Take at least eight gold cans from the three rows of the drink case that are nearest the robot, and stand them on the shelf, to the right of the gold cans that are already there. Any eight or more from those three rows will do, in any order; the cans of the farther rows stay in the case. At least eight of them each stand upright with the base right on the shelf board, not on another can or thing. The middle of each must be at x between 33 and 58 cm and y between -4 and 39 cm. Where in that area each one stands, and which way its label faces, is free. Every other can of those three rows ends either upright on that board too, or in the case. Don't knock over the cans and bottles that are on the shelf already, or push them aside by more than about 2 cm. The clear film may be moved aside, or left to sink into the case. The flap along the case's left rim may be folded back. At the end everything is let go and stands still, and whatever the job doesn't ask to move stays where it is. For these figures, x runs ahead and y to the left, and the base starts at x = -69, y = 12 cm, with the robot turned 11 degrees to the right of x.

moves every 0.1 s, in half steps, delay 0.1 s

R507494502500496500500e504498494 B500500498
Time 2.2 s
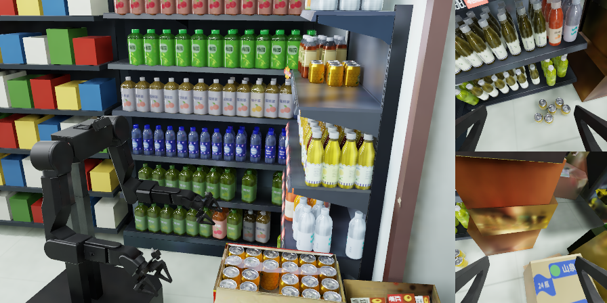C520 R444746547577551462464485408099e332725581 L491746677584550479467516407099e382725723

R525484510497488499500e513492476
R554466519495476498500e530482453
R577446525487462498500e547468424
R585436523482454498500e559454403
R582436526480448503500e562436389
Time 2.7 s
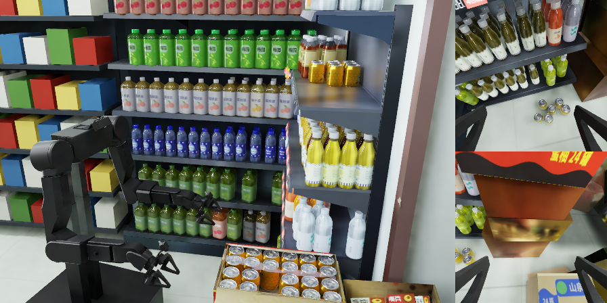C520 R458736554586547481488482402099e339719570 L491746677584550479467516407099e382725723

R569442522474444509500e566418381
R555444510469442513500e564398375
R529454485469446520500e555378374
R502464453467450527500e542360379
R473468418465456532500e525346387
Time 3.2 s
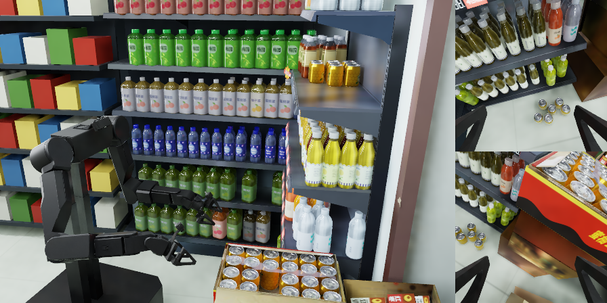C520 R469722561581557516542464417099e351695543 L491746677584550479467516407099e382725723

R447466383466466536500e506336398
R420462354471476538500e485334412
R393454332476488540500e463336426
R370446321483498540500e443344442
R350436324488504536500e428358458
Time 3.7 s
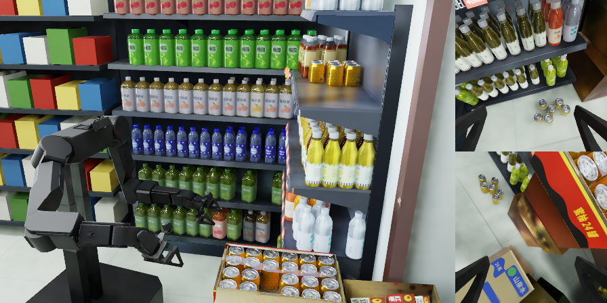C520 R448711533553582521573469438099e348658523 L491746677584550479467516407099e382725723

R336432334497510533500e413376472
R327432356504516528500e407394484
R330436376507520521500e404414494
R333444403512518515500e404434500
R348452425515520512500e413452506
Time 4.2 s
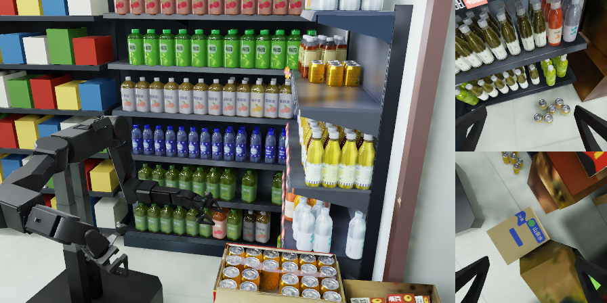C520 R408694504536590524573489433099e329634518 L491746677584550479467516407099e382725723

R370462445513518508500e424468508
R394474459512514504500e438478510
R420482473511512502500e454488508
R451490482507510502500e470492506
R476496487e484496504
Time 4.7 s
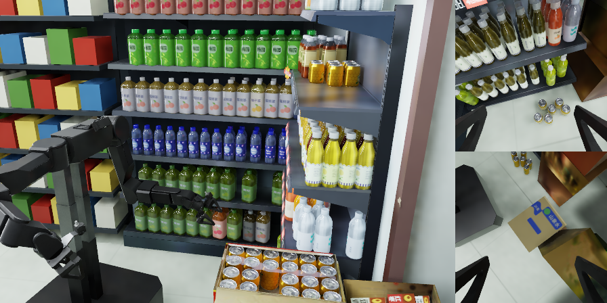C520 R386688497535588531567500426099e315628519 L491746677584550479467516407099e382725723

R488500491
R494498494
R491500493
R491500493
R491500493
R494500494
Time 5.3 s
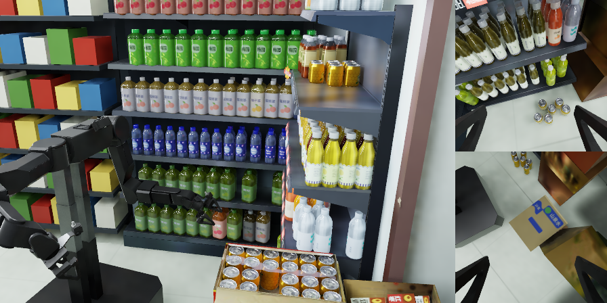C520 R385688496535588531567500426099e314627519 L491746677584550479467516407099e382725723

R494500496
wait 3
B505501503
B510502505
B515503507
B519504507
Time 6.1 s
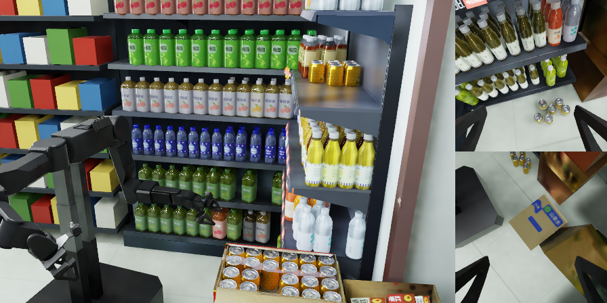C520 R385688495535588531566500425099e316627519 L492746677584550479467517407099e383725723

B520505509
B520505509
B520505509
B520505509
B520505508
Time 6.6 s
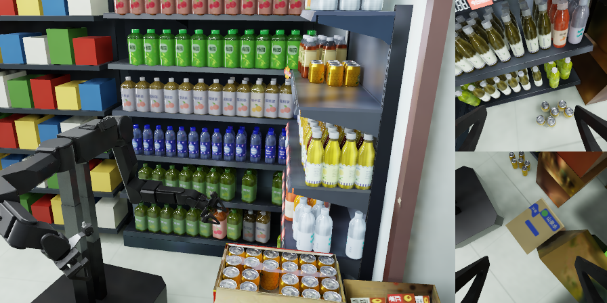C520 R395688496535588532568500426099e324627518 L498746679584550481469516406099e388725723

B520505508
B520506508
B520506509
B520506509
B520505509
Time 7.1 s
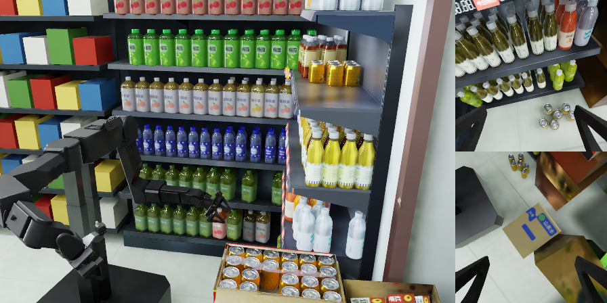C520 R405688497534588532569500428099e333627517 L504746682585550483471517406099e393725724

B520505508
B520505508
B520505508
B520505508
B520505509
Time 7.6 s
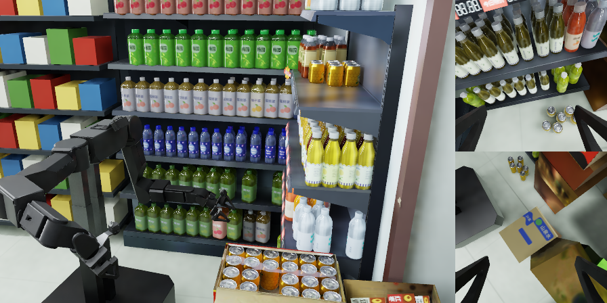C520 R414688498533588533571500429099e342627517 L509746685585550484473517405099e398725725

B520505509
B520506509
B520506508
B520506508
B520505508
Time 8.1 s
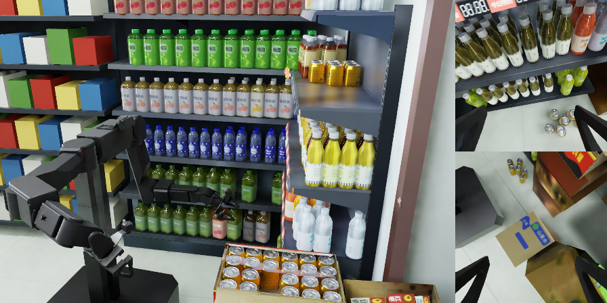C520 R424688499533588534572500431099e352627517 L515746688585550486475517405099e402725725

B520505508
B520505509
B520505509
B520505509
B520505509
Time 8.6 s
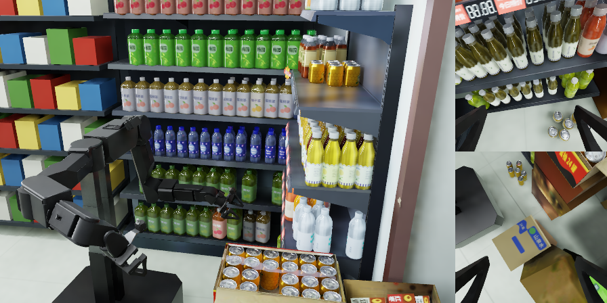C520 R434688500532588535574500432099e361627517 L521746692585550488477517404099e407725726

B521505508
B521506508
B521506508
B520506508
B520505508
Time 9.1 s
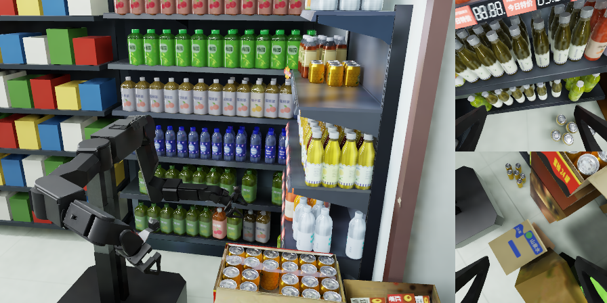C520 R443688502531588535575500434099e370627517 L526746695586550490479516404099e412725727

B520505509
B520505509
B520505509
B520505509
B520505508
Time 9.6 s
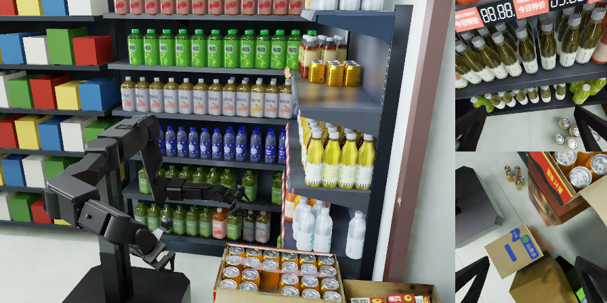C520 R453688504530588536576500436099e380627517 L532746699586550492481516403099e417725728

B520505508
B520505508
B520505508
B520505508
B521506509
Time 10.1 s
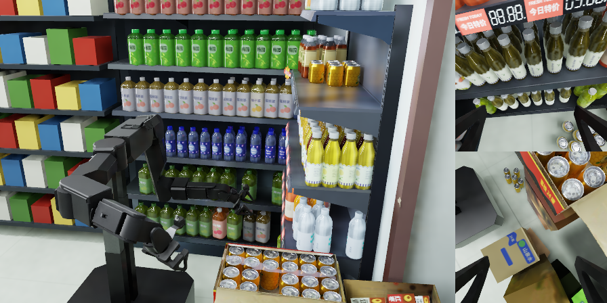C520 R462688506530588536578500437099e389627517 L537746702586550493483516403099e422725730

B521506509
B521506509
B521505508
B520505508
B520505508
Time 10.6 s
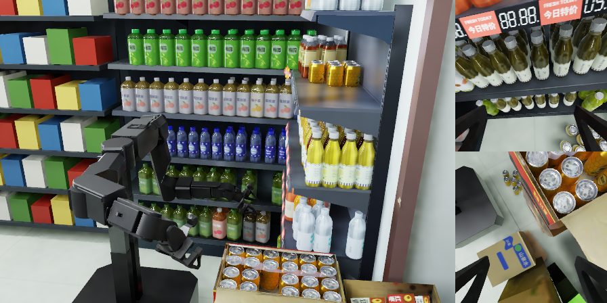C520 R472688508529588537579500439099e398627518 L543746706586550495485517403099e427725731

B520505509
B520505509
B520505509
B520505508
B520505508
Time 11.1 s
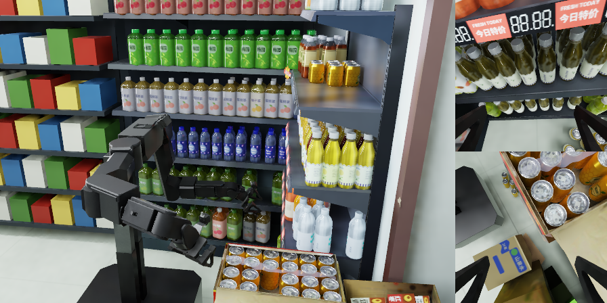C520 R481688510528588538580500440099e407627519 L548746710586550497487516402099e431725732

B520505508
B520505508
B520505509
B521505509
B521505509
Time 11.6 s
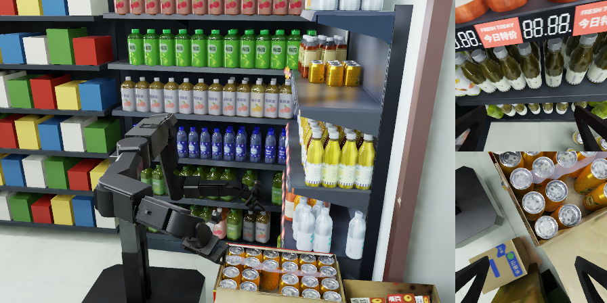C520 R490688513527588538582500442099e416627520 L553746714586550499489516402099e436725734

B521505508
B521505508
B520506508
B520506509
B520506509
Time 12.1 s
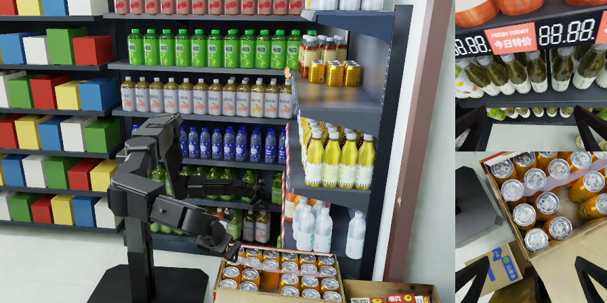C520 R500688516527588539583500444099e426627521 L558746718586550501491516402099e441725735

B520505509
B520505508
B520505508
B520505508
B520505508
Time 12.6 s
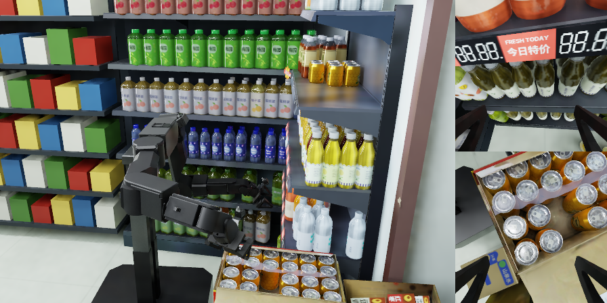C520 R509688519526588539584500445099e435627523 L563746722586550502493516402099e445725737

B521505509
B521505509
B521505509
B521505509
B520505508
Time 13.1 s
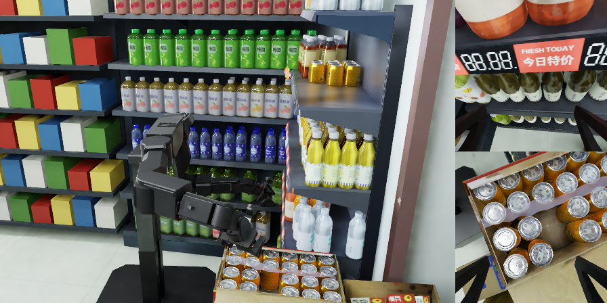C520 R518688522525588540585500447099e444627524 L568746726586550504495517401099e450725739

B520505508
B515504506
B511503504
B506502502
hold
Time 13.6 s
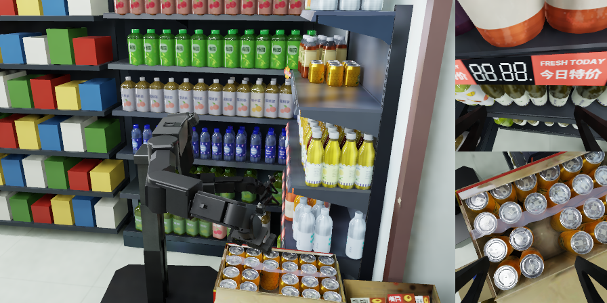C520 R525688525524588540586500449099e450627526 L572746730586550505497516401099e453725741

hold
hold
hold
R494528496498484500477
R488558490500470500477
R498542506504478500488
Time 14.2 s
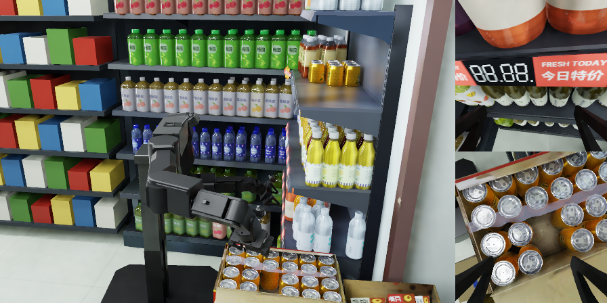C520 R522693520522589540589499454075e452628526 L572746730586550506497516401099e454725741

R507538518504472500500
R502546512502470498500
R493552518504474504500
R488538510496482506500
R494528510500488504500
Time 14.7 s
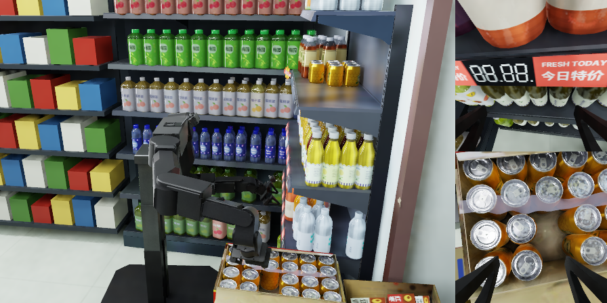C520 R522702521515589544596498471076e457630527 L572746730586550506497516401099e454725741

R496528506502486502500
R490534502498486506500
R494530504498488504500
R494526502498490504500e520494505
R492524502500492504500e520494505
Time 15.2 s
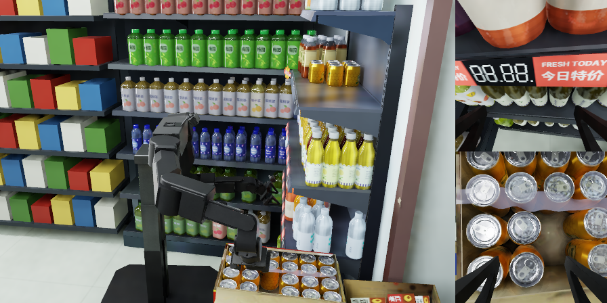C520 R520708521510589545598499480076e460630527 L572746730586550506497516401099e454725741

R500514502500492502500
R504512498500492500500
R502512496498494502500
R500508496
R500504498
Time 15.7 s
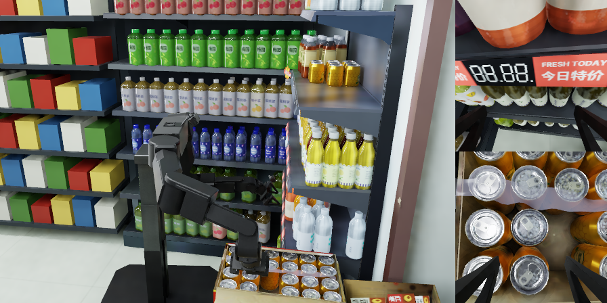C520 R520710521508588547599499485076e462630528 L572746730586550506497516401099e454725741

hold
hold
hold
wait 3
R502516502
R506530506
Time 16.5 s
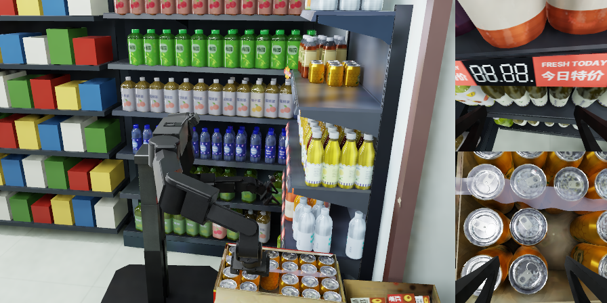C520 R521711521508589546599498486076e463630528 L572746730586550506497516401099e454725741

R504538514
R502534512
R502524512
R504518512
R507508522
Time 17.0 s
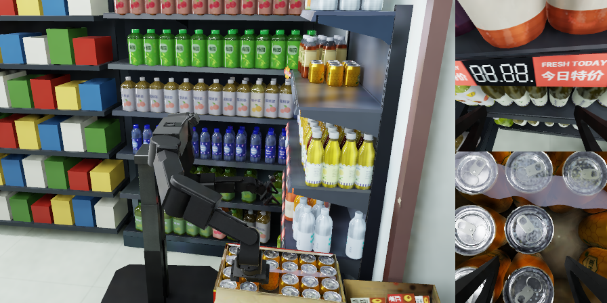C520 R521719523507589545599500486076e466633528 L572746730586550506497516401099e454725741

R507504530
R510498548
R508496564
R506500552
R505504534
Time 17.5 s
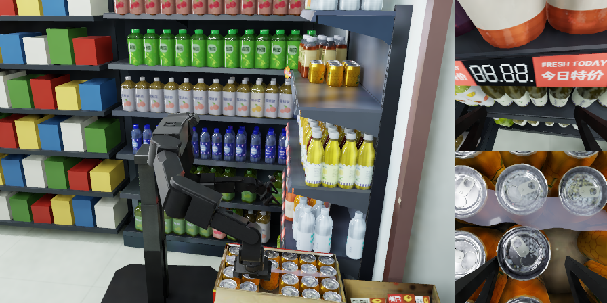C520 R524720531507589545599500485076e466634528 L572746730586550506497516401099e454725741

R503512520
R505516522
R505510520
R505502518
R504496512502498498460
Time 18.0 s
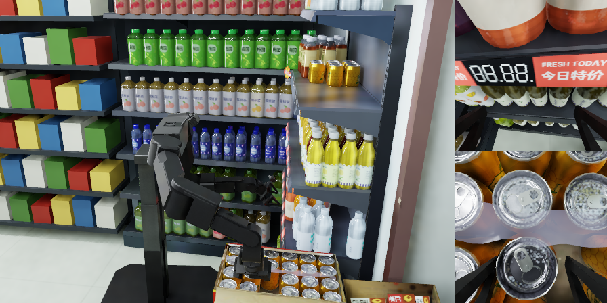C520 R524723533507589545599500485076e466635529 L572746730586550506497516401099e454725741

R504496512502498498460
R504496512504498498460
R502496512504498498460
R502496510502498500460
R520494489
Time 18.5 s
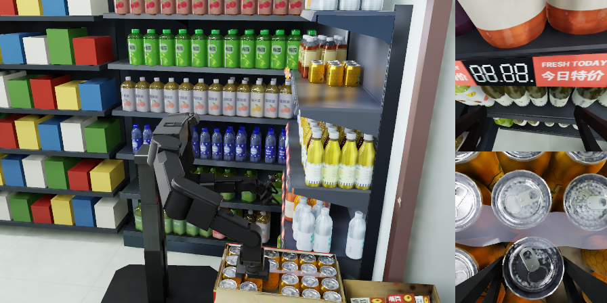C520 R524723533507589545599500485064e468635529 L572746730586550506497516401099e454725741

R537492469
R550494450
R552488434494506496490
R530466445494514498490
R511442462494520498490
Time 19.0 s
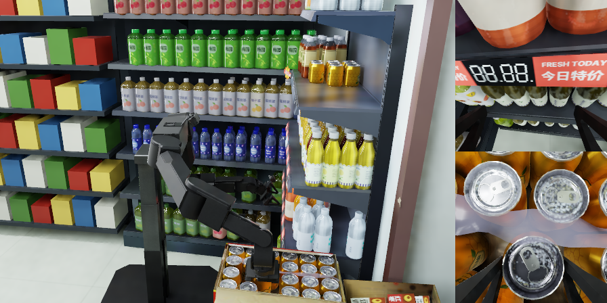C520 R532722528505588547599501487064e475635532 L572746730586550506497516401099e454725741

R505406478498530496490
R501380480500538494490
R505366482500538492490
R508368486500538492490e433458482
R508414486502524490490e460468491
